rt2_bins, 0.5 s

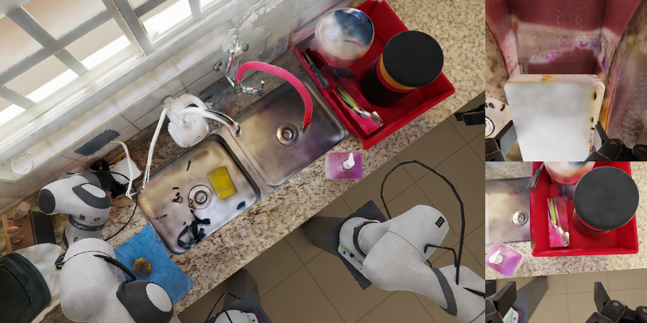R 201 -591 462, 26 -2 -97, -9 -100 0, 88. L 691 304 40, 15 -35 -93, 99 2 15, 86. Camera 318 16 1214, 13 -9 -99, -58 -82 0

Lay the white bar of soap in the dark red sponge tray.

0 128 128 128 128 128 128 1 128 128 128 128 128 128 52
